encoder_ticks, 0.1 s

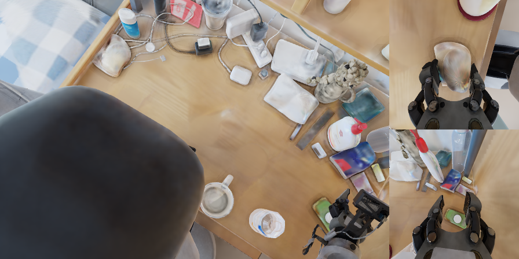R joints -122 -62 114 -123 -54 -2 30, 367 -403 132, 85 0 -52, -1 -100 0, 49. L joints 61 -45 -14 -118 62 -8 -45, 203 28 19, 11 -52 -85, -99 -17 -2, 69. Camera 163 -72 1056, 14 9 -99, 54 -84 0
660,1344,3345,649,1431,2027,2390,49,2739,1537,1884,705,2759,1953,1532,69

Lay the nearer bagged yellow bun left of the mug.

660,1344,3345,649,1431,2027,2390,50,2742,1533,1888,715,2763,1950,1539,70
